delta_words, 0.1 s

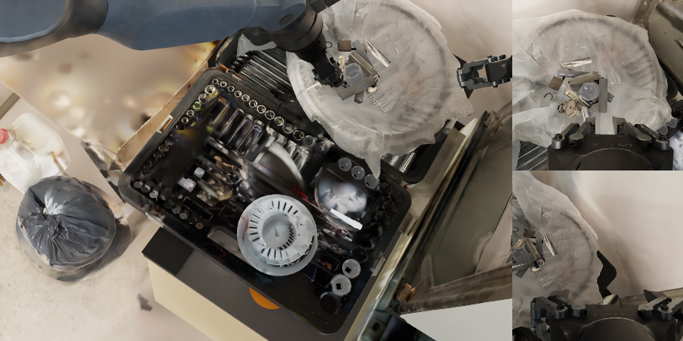R 456 639 417, 24 84 49, 92 -36 17, 103. L 245 767 449, 52 85 9, 39 -14 -91, 25. Camera 870, 14 93 34, 99 -15 0

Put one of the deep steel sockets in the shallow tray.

R right 0 tipaway 0 L right 9 down 6 away 3 tipnear 1 cw 1 close 1
